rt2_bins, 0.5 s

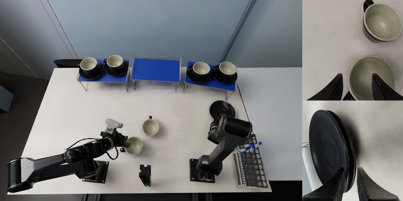R 274 -424 38, 66 -42 -62, -53 32 -78, 17. L 140 129 155, 42 -39 -82, -43 -88 20, 33. Camera -129 -18 986, 50 0 -86, 0 -100 0

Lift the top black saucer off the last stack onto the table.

0 129 127 128 128 127 129 255 128 128 128 128 128 128 168
